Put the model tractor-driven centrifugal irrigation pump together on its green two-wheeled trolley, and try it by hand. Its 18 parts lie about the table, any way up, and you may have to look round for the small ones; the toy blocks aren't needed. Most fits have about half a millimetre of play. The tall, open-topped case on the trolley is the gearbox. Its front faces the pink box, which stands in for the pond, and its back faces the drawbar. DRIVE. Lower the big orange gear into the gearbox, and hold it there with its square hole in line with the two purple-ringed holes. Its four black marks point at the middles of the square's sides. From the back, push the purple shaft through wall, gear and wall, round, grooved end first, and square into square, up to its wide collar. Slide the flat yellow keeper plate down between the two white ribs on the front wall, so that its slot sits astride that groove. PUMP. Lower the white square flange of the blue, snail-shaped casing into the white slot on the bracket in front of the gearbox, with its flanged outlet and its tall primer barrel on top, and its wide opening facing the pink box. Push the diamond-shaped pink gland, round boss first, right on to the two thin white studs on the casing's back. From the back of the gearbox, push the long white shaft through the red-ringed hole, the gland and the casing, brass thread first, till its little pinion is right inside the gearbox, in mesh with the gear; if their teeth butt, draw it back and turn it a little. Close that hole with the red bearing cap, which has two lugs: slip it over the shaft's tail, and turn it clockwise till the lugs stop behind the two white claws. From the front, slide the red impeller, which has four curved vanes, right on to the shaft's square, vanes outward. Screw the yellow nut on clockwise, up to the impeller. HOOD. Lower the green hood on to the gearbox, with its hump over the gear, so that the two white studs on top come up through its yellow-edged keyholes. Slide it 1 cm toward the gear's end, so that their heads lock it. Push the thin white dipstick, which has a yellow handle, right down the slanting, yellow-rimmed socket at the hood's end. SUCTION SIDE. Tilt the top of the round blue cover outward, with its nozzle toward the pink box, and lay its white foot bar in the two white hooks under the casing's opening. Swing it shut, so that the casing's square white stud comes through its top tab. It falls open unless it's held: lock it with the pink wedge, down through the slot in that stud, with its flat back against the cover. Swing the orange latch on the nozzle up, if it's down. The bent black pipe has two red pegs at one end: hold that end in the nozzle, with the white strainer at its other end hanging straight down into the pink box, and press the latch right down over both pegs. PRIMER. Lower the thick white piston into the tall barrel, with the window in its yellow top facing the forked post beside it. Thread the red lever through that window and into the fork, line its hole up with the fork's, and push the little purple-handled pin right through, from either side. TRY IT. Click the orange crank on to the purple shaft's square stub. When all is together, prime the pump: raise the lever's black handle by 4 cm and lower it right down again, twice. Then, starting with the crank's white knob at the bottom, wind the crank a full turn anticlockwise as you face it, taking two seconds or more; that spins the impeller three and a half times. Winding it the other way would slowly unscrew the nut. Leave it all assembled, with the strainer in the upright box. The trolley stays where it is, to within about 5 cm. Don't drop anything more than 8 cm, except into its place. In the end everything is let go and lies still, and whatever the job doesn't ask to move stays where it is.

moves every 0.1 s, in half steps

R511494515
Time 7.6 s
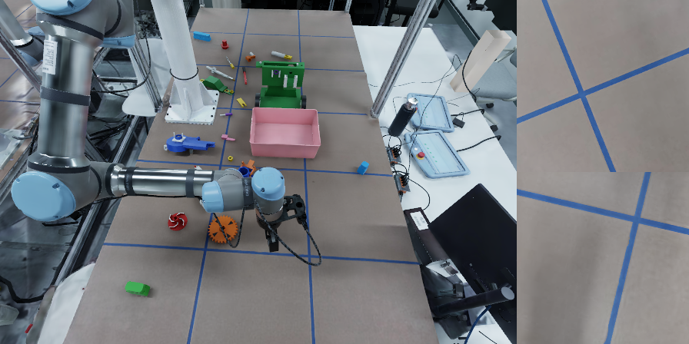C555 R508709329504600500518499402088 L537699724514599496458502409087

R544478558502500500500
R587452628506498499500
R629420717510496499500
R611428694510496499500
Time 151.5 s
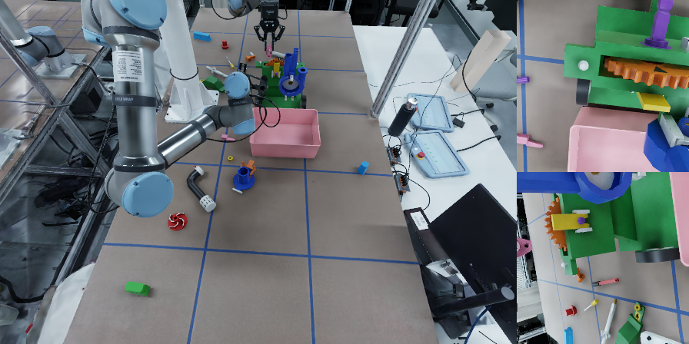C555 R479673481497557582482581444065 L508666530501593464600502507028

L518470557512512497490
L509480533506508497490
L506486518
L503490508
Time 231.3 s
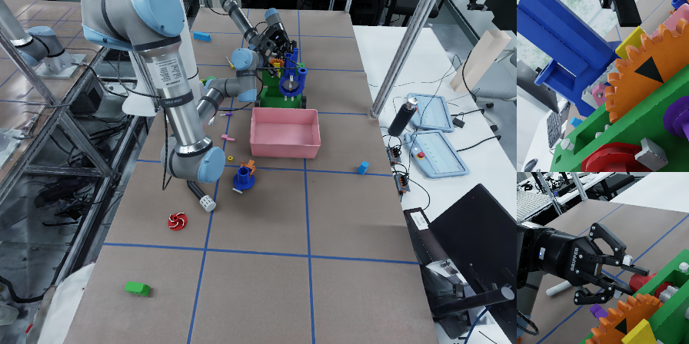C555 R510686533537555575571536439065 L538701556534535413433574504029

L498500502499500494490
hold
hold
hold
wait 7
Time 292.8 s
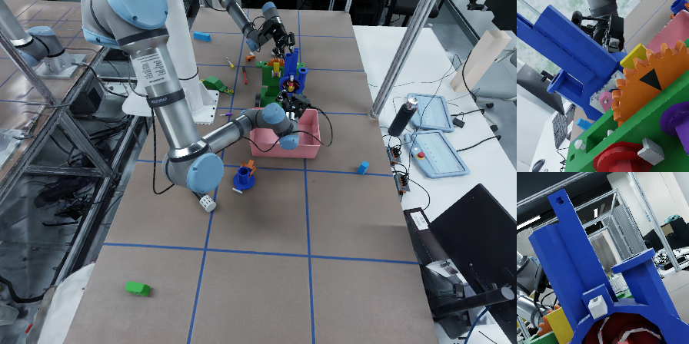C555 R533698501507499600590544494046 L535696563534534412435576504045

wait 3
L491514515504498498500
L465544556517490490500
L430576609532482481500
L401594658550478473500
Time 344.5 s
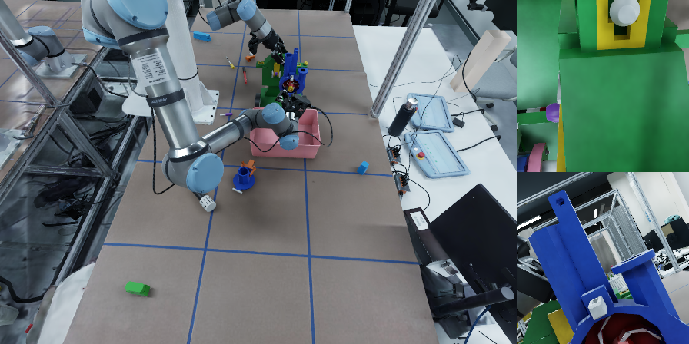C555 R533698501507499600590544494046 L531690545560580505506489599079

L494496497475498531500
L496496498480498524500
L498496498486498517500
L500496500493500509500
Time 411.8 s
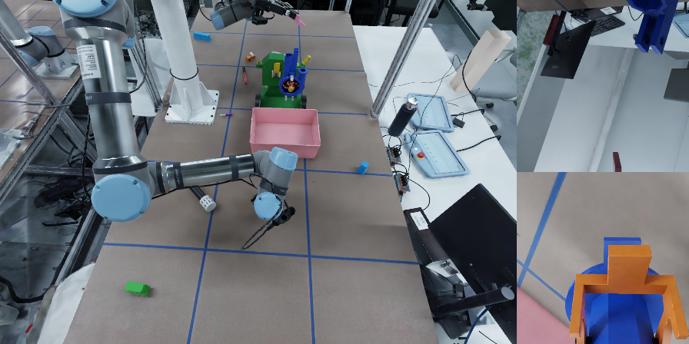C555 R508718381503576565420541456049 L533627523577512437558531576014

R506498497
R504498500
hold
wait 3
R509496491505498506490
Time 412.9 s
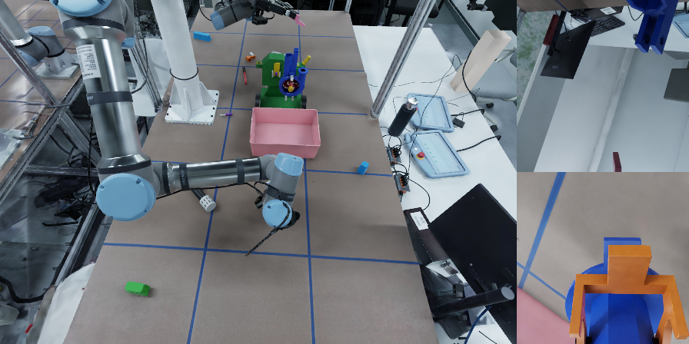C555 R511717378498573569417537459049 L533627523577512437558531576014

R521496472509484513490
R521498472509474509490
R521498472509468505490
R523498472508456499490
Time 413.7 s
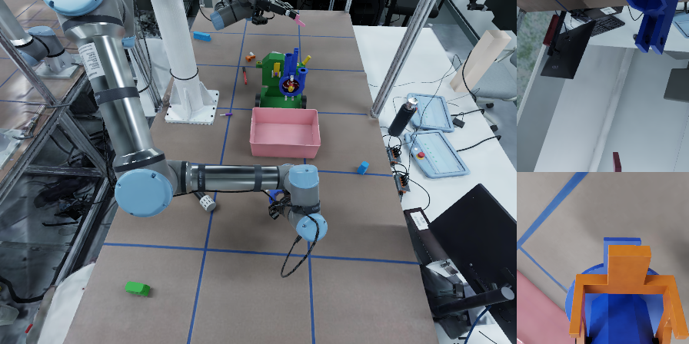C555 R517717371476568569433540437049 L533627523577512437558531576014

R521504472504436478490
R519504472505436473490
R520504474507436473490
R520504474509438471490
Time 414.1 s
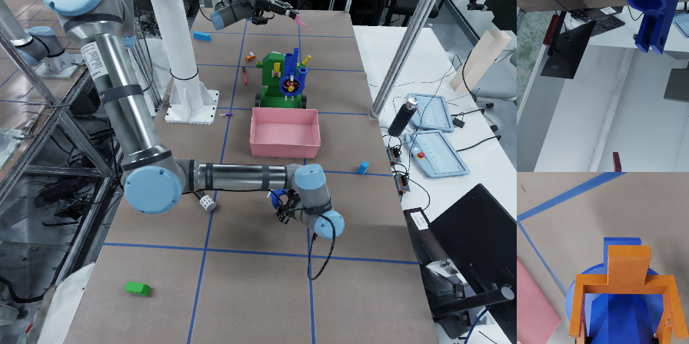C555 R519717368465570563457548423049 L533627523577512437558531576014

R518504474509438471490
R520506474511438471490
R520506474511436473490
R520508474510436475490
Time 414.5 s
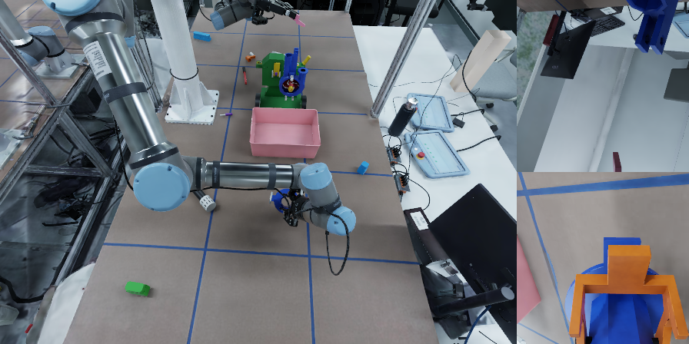C555 R522718365459572556484555418049 L533627523577512437558531576014

R521508472508436475490
R523512470500436482490
R525514467493438487490
R522514474489450493490
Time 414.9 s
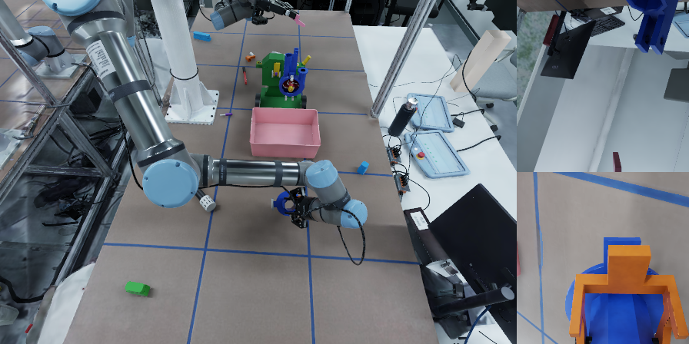C555 R525719361452575545510556418049 L533627523577512437558531576014

R521518472480458496490
R523520472470464501490
R520518474470472501490
R522522474462474500490
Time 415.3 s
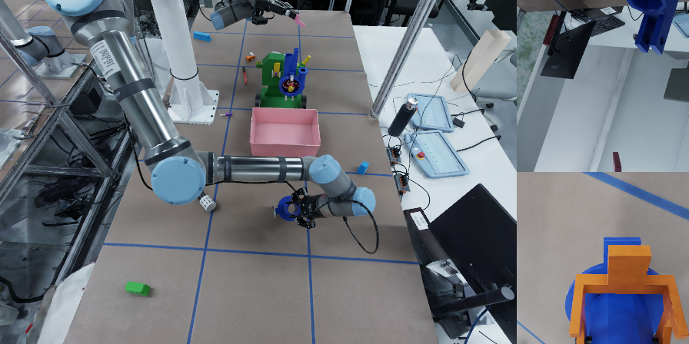C555 R527721358446579529524547415049 L533627523577512437558531576014

R524526474456476498490
R518522480462480498490
R520528480457480494490
R518530480457480492490
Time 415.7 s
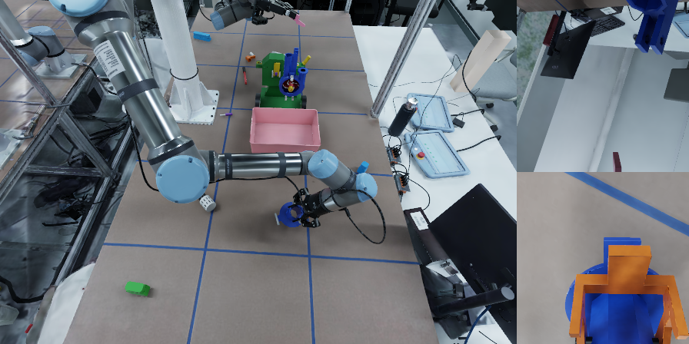C555 R529723355445583513531534411049 L533627523577512437558531576014

R514528483461484492490
R510532483463484490490
R509534485467486487490
R507534487469486487490
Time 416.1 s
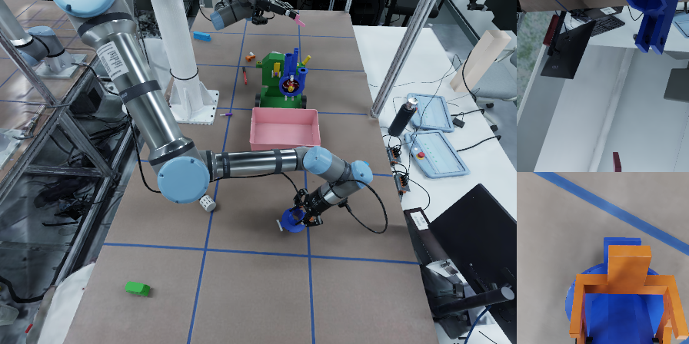C555 R532727353449586493539516409049 L533627523577512437558531576014

R505534489471488487490
R503532494477490490490
R502530496483492492490
R500528498487494493490
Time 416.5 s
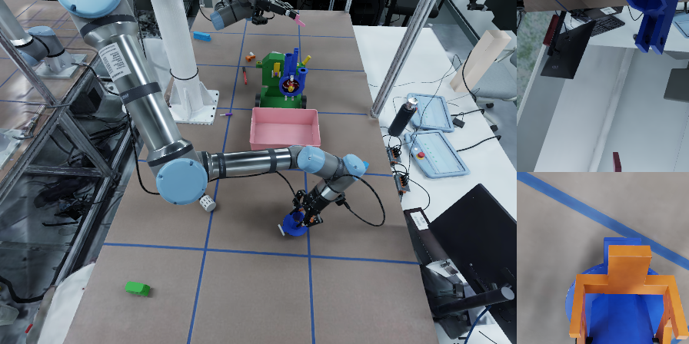C555 R532730352453587482543505410049 L533627523577512437558531576014

R498526498491496495490
R498524498494496497490
R498522498494496499490
R498520498
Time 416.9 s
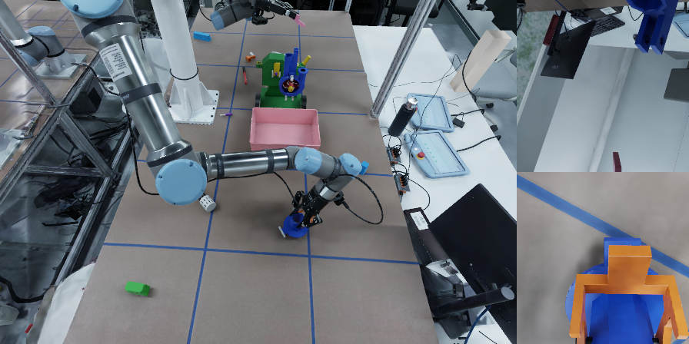C555 R533733352455587479544501410049 L533627523577512437558531576014

R496518498
R496516498
R496516498
R496514498
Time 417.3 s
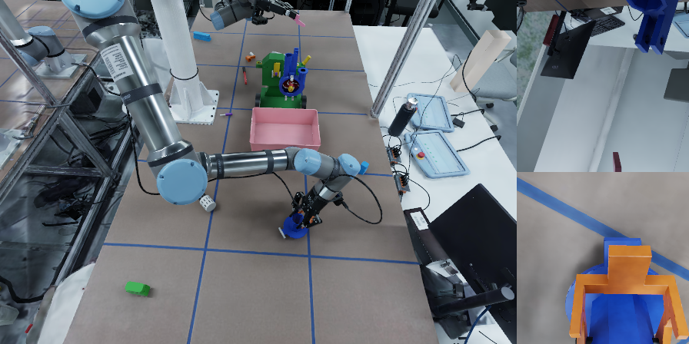C555 R533734352456587478545500411049 L533627523577512437558531576014

R496514498
R496514498
R496514498
R496512500
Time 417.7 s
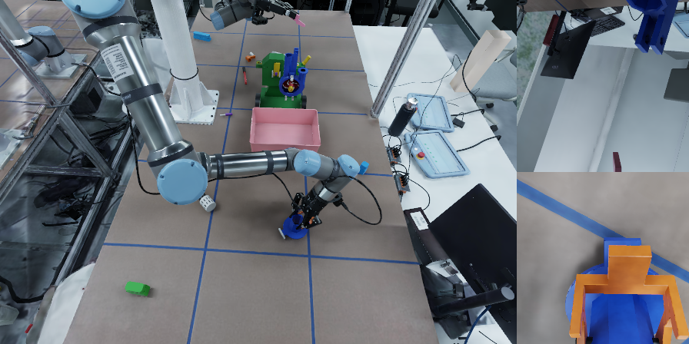C555 R533736352456587478545500411049 L533627523577512437558531576014

R496512500
R496512500
R496512500
R496512500
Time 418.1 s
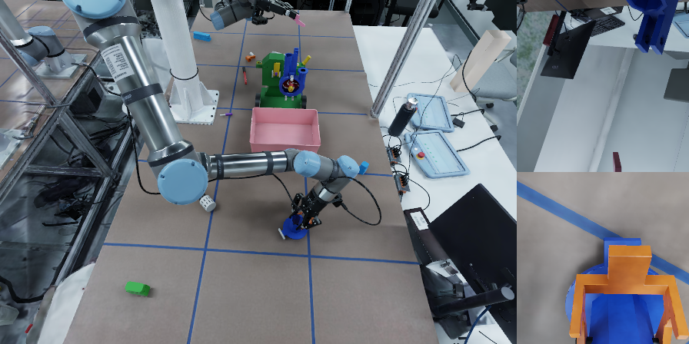C555 R533737352456587478545500411049 L533627523577512437558531576014

R498512500
R498512500
R498512500
R498510500
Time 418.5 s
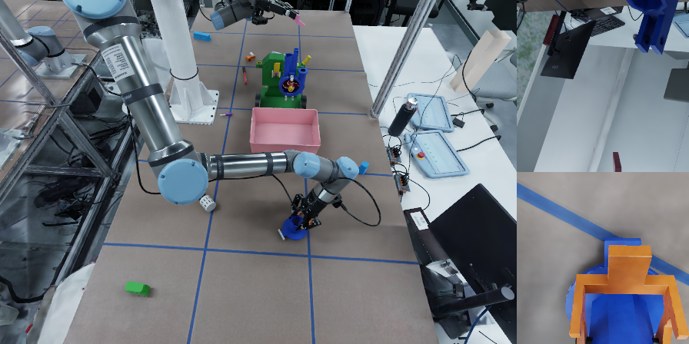C555 R532738351455587478545500411049 L533627523577512437558531576014

R498508502
R498506502
R498504502
hold
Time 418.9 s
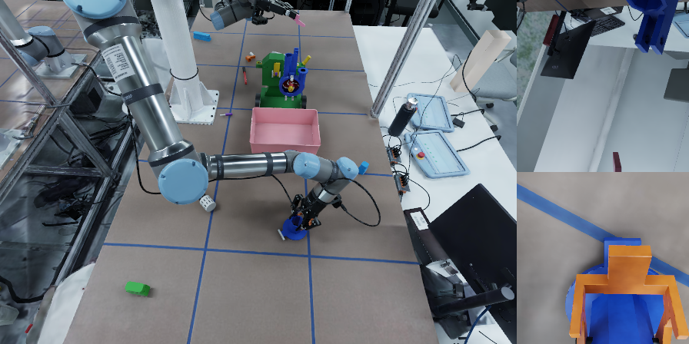C555 R532738352455587478545500411049 L533627523577512437558531576014

hold
hold
R498502502500500498520
R498500502500500498520
R500500502500500498520
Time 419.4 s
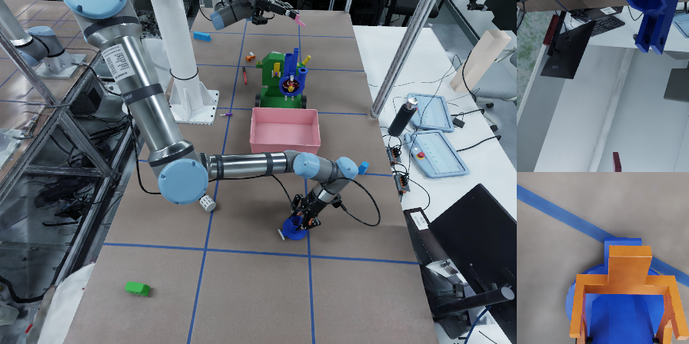C555 R532738352456587477545500411049 L533627523577512437558531576014

R498500500500500500520
R504490502500500500519
R508478503500500500505
R515468507
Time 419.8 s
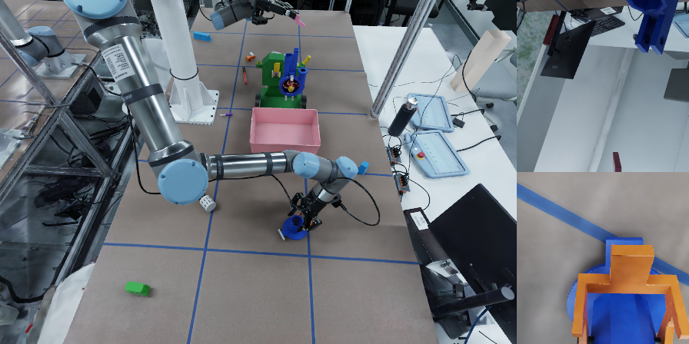C555 R532738352456587478545500411069 L533627523577512437558531576014

R521460508
R523456508
R523456508
R519466506
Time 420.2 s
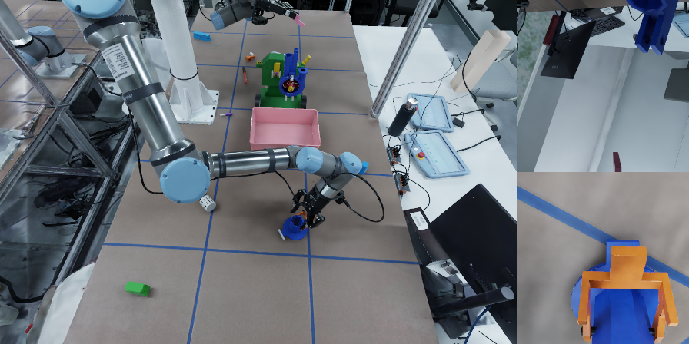C555 R534734353456587478545500411069 L533627523577512437558531576014

R513476505
R508484501
R506490499
R504492500
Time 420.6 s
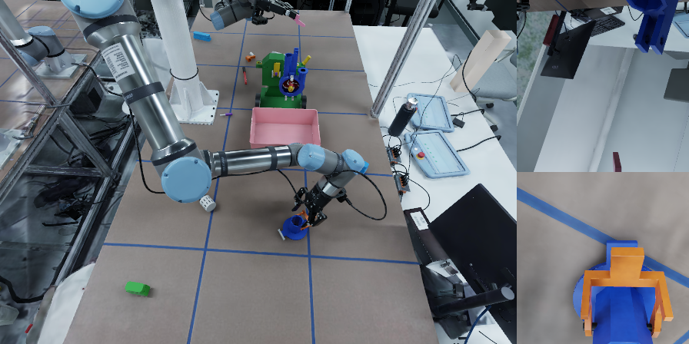C555 R536732354456587478545500411069 L533627523577512437558531576014

R504494500
R504494500
R502496500
hold
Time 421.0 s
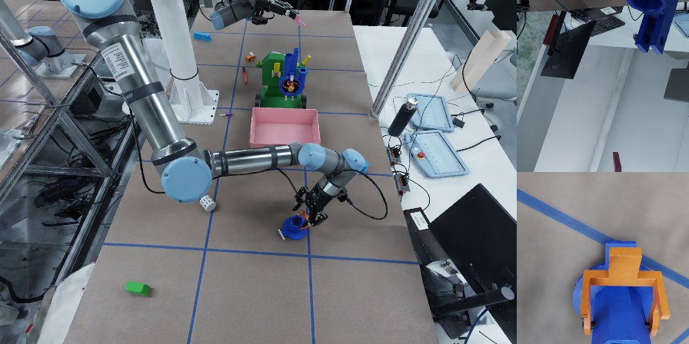C555 R536731354456587478545500411069 L533627523577512437558531576014

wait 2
R502500500500498500500
R508494501502492500500
R517486504504484502500
R529474507506472501500
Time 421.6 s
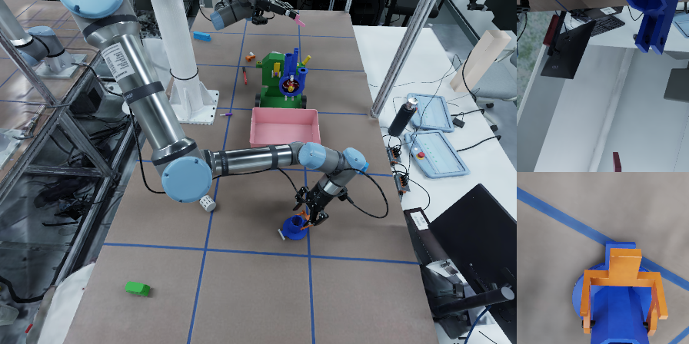C555 R537730354457587477548500412069 L533627523577512437558531576014

R541462512506460501500
R554450515508448503500
R564440518510438503500
R574428521511428505500
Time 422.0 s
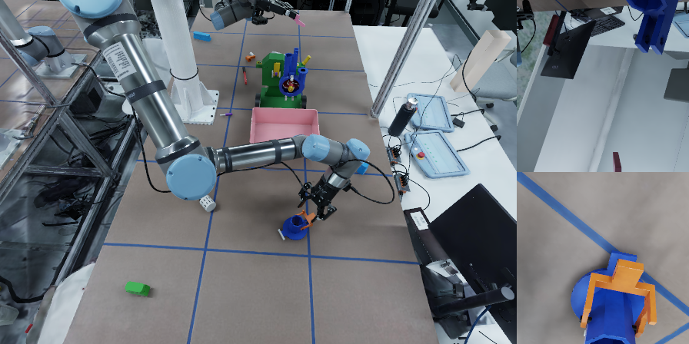C555 R543724356461588472564504423069 L533627523577512437558531576014

R581418522511420507500
R587406526509414509500
R591398527507408511500
R593390531505406514500
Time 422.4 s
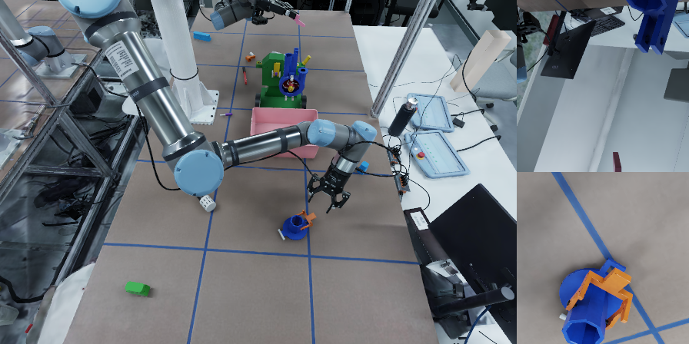C555 R553714358470588463587509451069 L533627523577512437558531576014

R593384531504404516500
R592380533500404518500
R590376534498404520500
R586376534496406520500
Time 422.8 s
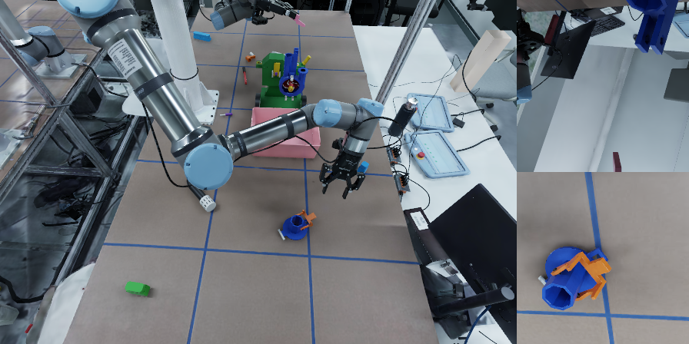C555 R564699362481586453598516489069 L533627523577512437558531576014

R581376532494410521500
R576380533492416521500
R569384530490422521500
R561392528488430519500
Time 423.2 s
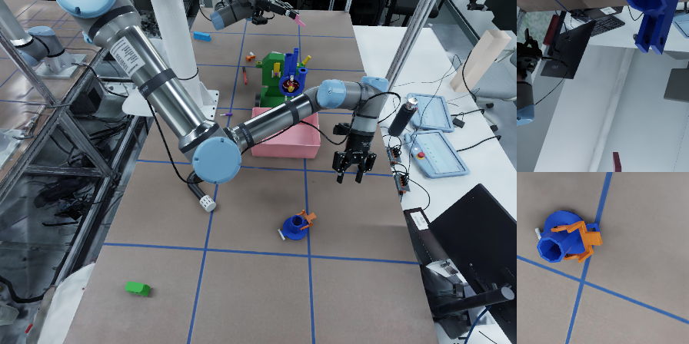C555 R574685366492584446594525523069 L533627523577512437558531576014

R553402525488438517500
R544416522489448515500
R534432519491458513500
R525452514493470511500
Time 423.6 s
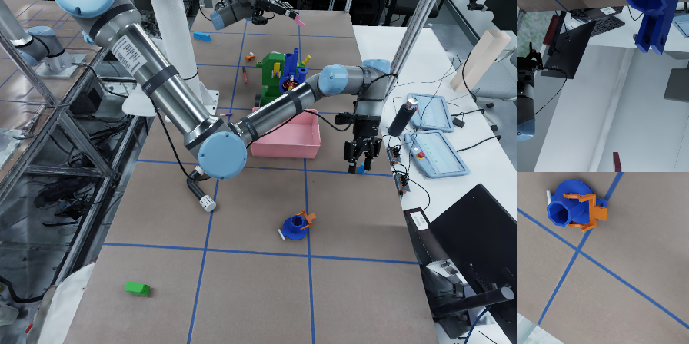C555 R579674369499581441585532543069 L533627523577512437558531576014

R515470509497482506500
R509482505498490504500
R504492502
R502496502
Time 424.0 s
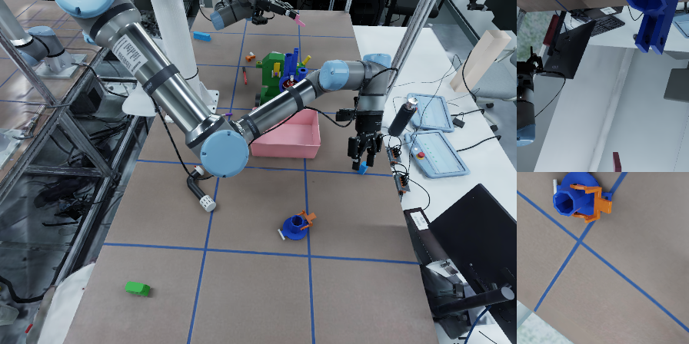C555 R581672370501580440581534547069 L533627523577512437558531576014

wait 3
R500502500
R498508498500496504500
R496518498503492510500
R492530497506484518500
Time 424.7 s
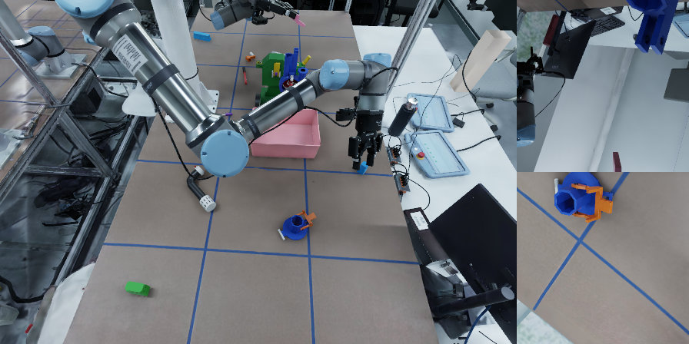C555 R581672370501580440580535549069 L533627523577512437558531576014

R487544495508478525500
R481556494509472533500
R477568492512466541500
R473578493516462545500
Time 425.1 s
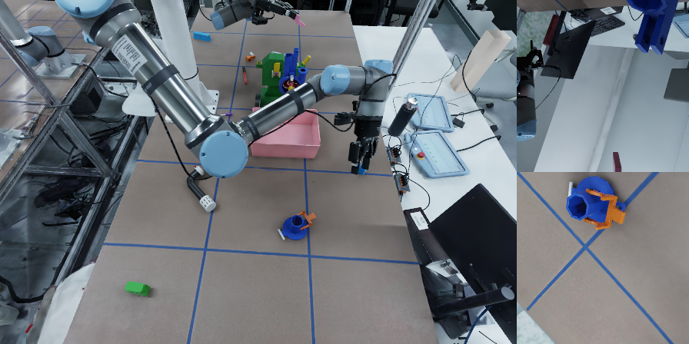C555 R579677369497582443569543559069 L533627523577512437558531576014

R469588493519456550500
R465594493523452554500
R461598492525448556500
R457602492529444555500
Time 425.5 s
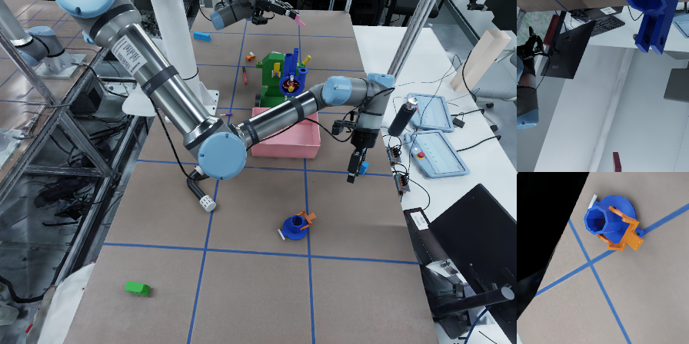C555 R576687368489586450546549574069 L533627523577512437558531576014

R455604492532442557500
R453604492533440555500
R451604493535438555500
R449602495539438552500
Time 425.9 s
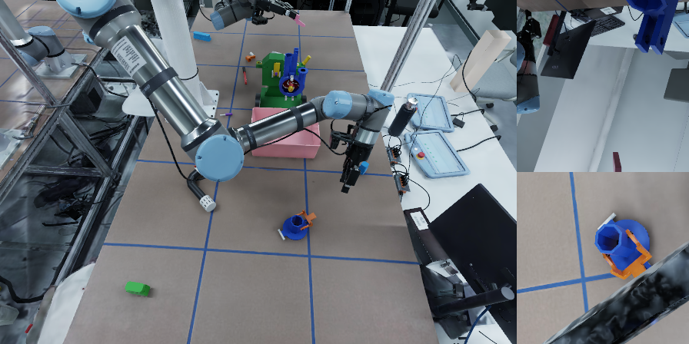C555 R571699368481589458514545588069 L533627523577512437558531576014

R449600495541438550500
R447596495541440548500
R449592495540442544500
R449586495540444540500
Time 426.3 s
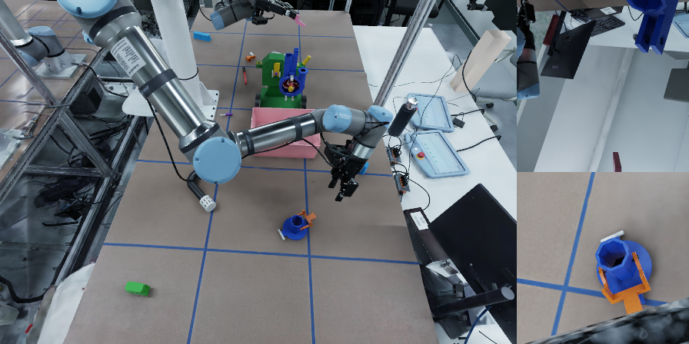C555 R565710367472590467483529594069 L533627523577512437558531576014

R451580495540448536500
R455574496539452532500
R459566496535456527500
R463558495532462523500
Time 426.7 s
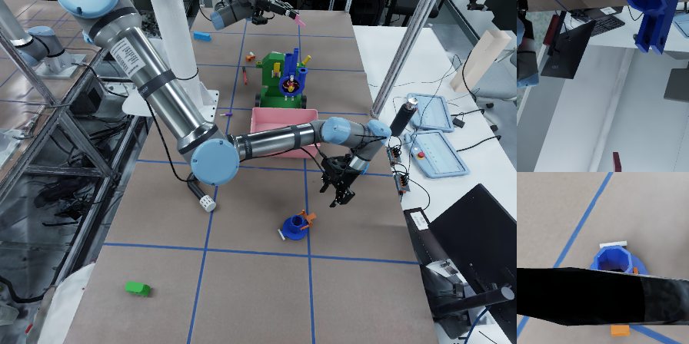C555 R560718367466591475461510591069 L533627523577512437558531576014

R468550497528468519500
R472540497522474516500
R478530498515482511500
R484522498509488507500
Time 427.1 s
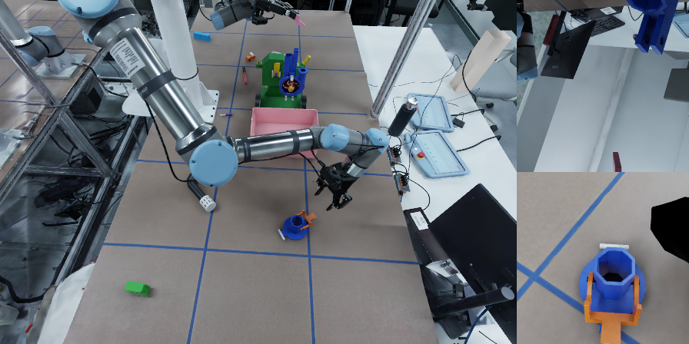C555 R557722366462590480450499587069 L533627523577512437558531576014

R488516499506494503500
R492512499
R494508499
R494508499
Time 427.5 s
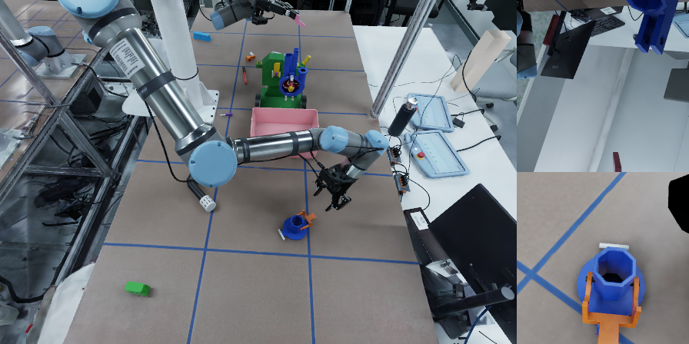C555 R557723366462591481449497586069 L533627523577512437558531576014

R496506498
R496504498
hold
hold
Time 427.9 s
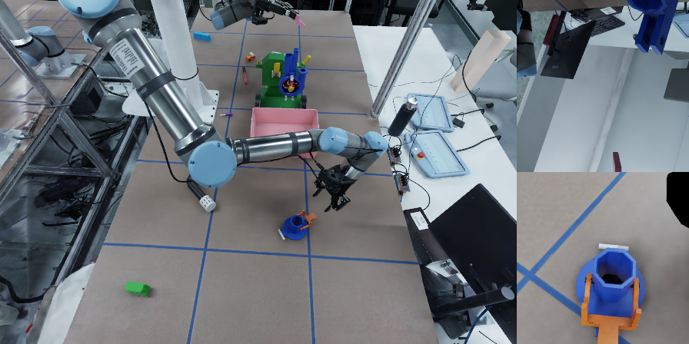C555 R556724366462590481449496586069 L533627523577512437558531576014

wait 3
R491500495495502507500
R481504488491502513500
R472506483488504517500
R468506479486504521500
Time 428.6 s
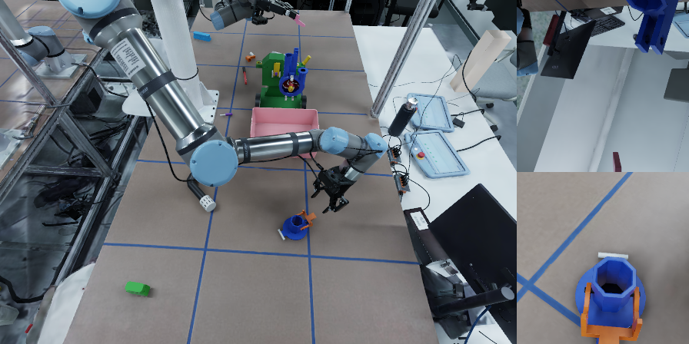C555 R554725365458588479450497586069 L533627523577512437558531576014

R472504483488504517500
R470506481488504517500
R470508481489504515500
R466510479489504515500
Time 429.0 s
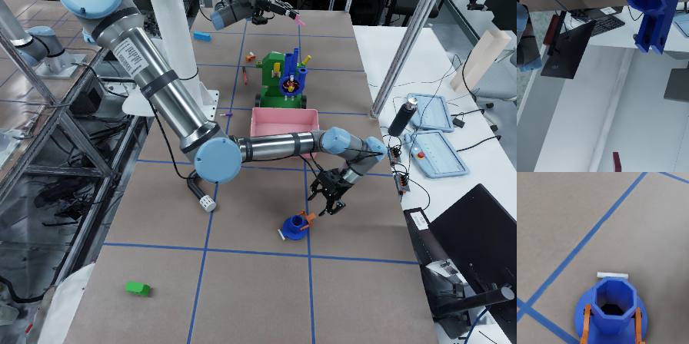C555 R550726362451583475452498588069 L533627523577512437558531576014

R464510477489504515500
R464510477489504515500
R461512476487504515500
R472508483491502513500
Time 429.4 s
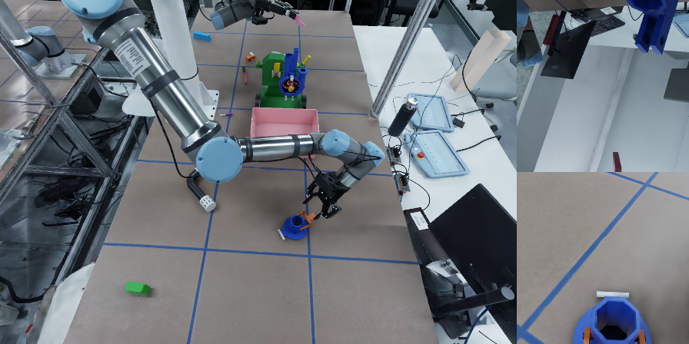C555 R545727359445579472453499589069 L533627523577512437558531576014

R472512483491502511500
R472516485493502511500
R472518485493502509500
R472520485495502509500
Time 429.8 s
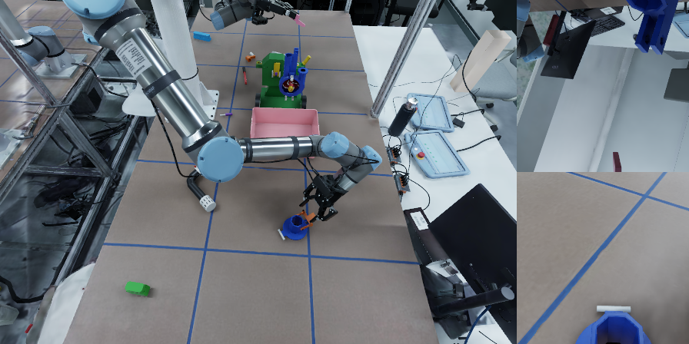C555 R542729357441575470454499589069 L533627523577512437558531576014

R472520485495502509500
R472520485495502509500
R474518484495502507500
R477516486495502507500
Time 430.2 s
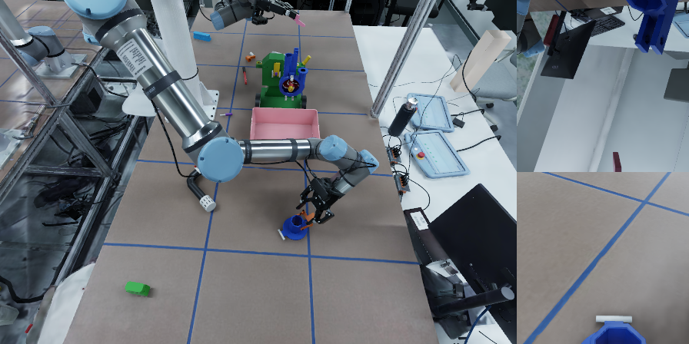C555 R539731355439573469455500589069 L533627523577512437558531576014

R479514488497502506500
R485512489
R487512491
R487512491
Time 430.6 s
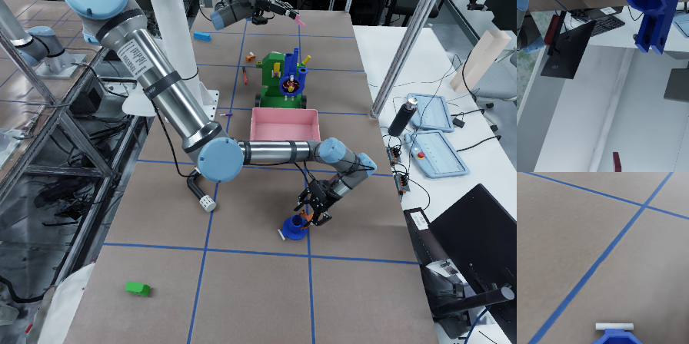C555 R537732354437571469456500590069 L533627523577512437558531576014

R489512493
R489512493
R489512495
R492510497
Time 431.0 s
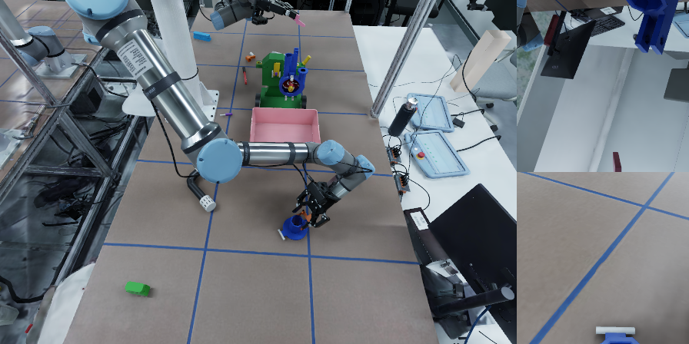C555 R535734353437571469456500590069 L533627523577512437558531576014

R494508497
R494508499
R494506499
R494506499
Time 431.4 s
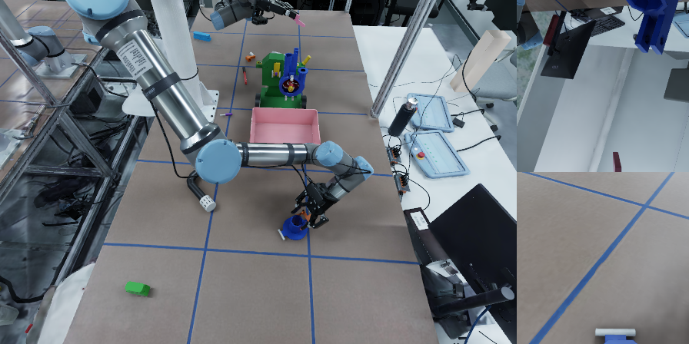C555 R534735353437571469456500590069 L533627523577512437558531576014

R496506498
R496506498
R496506498
R496506498
